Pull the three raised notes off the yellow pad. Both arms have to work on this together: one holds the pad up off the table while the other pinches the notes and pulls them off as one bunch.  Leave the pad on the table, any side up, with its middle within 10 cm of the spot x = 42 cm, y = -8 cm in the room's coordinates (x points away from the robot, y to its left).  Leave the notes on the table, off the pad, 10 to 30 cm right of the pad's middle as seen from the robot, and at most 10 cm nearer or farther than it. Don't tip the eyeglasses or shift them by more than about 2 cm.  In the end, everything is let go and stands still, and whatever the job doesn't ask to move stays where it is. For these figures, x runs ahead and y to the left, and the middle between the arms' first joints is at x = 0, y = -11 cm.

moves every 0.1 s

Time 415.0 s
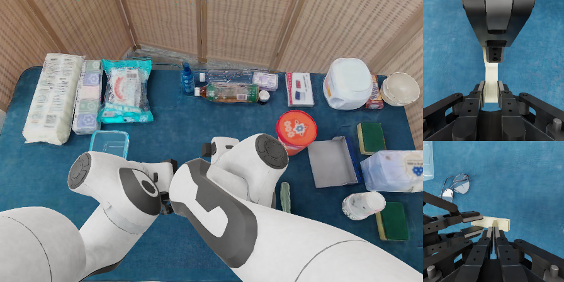C569 R493687285461592496592539508003e544548210 L483693285548587504508500400017e439548215

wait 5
R502496501
R503493501
R507487501
R510482500
R512481498
R512481496
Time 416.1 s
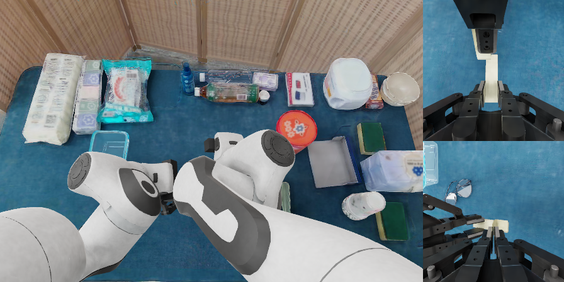C569 R495682288460592499591540508003e546547207 L483693285548587504508500400017e439548215

R510487493
R507493492
R505498492497500499497
R504500492497499498497
R504501493497499498497
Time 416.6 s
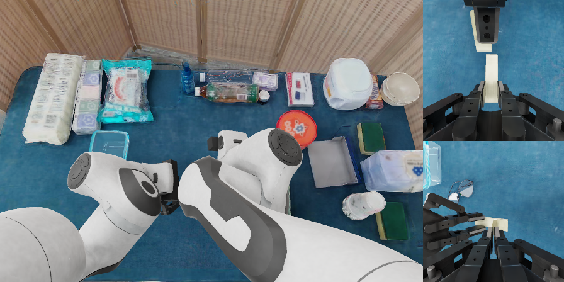C569 R496680287460592499591540508003e549546205 L483693285548587504508500400017e439548215

R504500494497499498497
R503500495
R502499497
R502499499
hold
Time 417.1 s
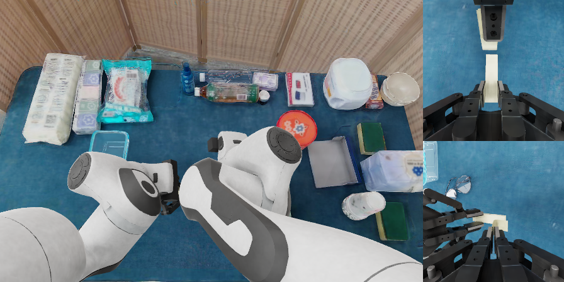C569 R497680286461592496592539508003e549546205 L483693285548587504508500400017e439548215

hold
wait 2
R508505501 L500504500
R516509502 L500508500
R529515505500500499497 L500514500
R537520507 L500519500
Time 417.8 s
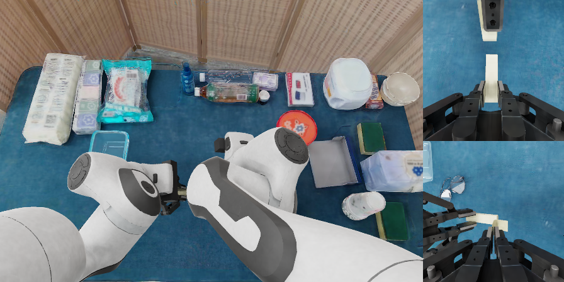C569 R502682286462592496592539506003e550546205 L482694285549587504507500400017e439548216

R536521507501499498497 L501521501
R536524508 L501524503
R535527508501498498497 L501526505
R531527509501498498497 L502524507
R529533510 L502526507
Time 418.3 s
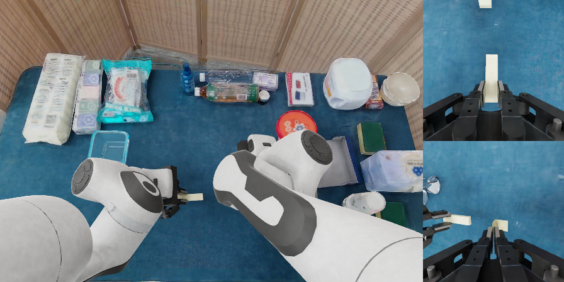C569 R517688287464593496593536506003e550547209 L482700283549587503507500400017e438550222

R528538510502498499497 L503527508
R519531510502499499497 L503522508
R514532512503499498497 L502521508
R510532515504499498497 L502520508
R507529516504499498497 L501518507
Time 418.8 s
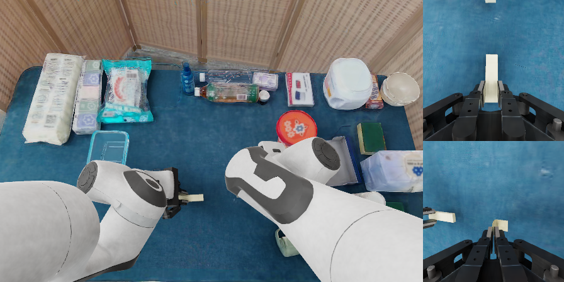C569 R523697286464593495593537506003e547549215 L482705283549587503507500400017e438553228

R506527515503499498497 L501517507
R503520515503499498497 L501514506
R501515515504500498497 L501511506
R499511514504500498540 L501509506500498501531
R499509513504500499540 L501509506500498501531
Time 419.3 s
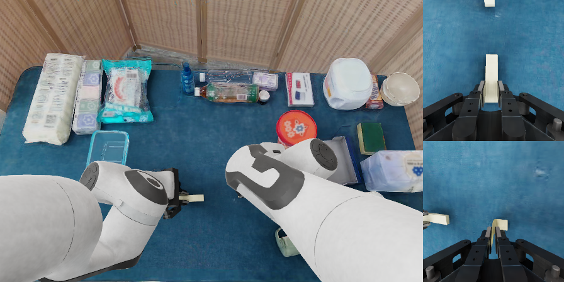C569 R525701286465593494593536506010e545551220 L482706284549587503507500400021e437554230

R499508512504500499540 L501508506500498501531
R499508512504500499540 L501508505500498501522
R500508510503499499535 L501506503500499501513
R500507507502499499527 L501504502
R501504504501500499518
